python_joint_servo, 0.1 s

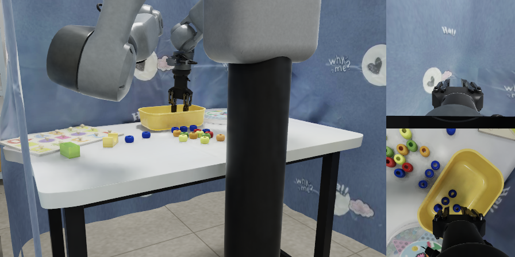R joints 28 74 -106 65 25 -9 -45, 580 -113 24, 12 -1 -99, 82 57 9, 40. L joints 69 -67 -7 -122 -21 17 -69, 476 315 303, 81 57 -8, 58 -82 0, 39. Camera -556 464 268, 85 -48 -22, -49 -87 0
right.servo_j([0.481, 1.285, -1.853, 1.128, 0.435, -0.164, -0.777])
right.gripper.move(0.040)
left.servo_j([1.211, -1.166, -0.115, -2.135, -0.368, 0.305, -1.203])
left.gripper.move(0.039)

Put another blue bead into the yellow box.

right.servo_j([0.570, 1.206, -1.782, 1.273, 0.478, -0.294, -0.850])
right.gripper.move(0.041)
left.gripper.move(0.040)
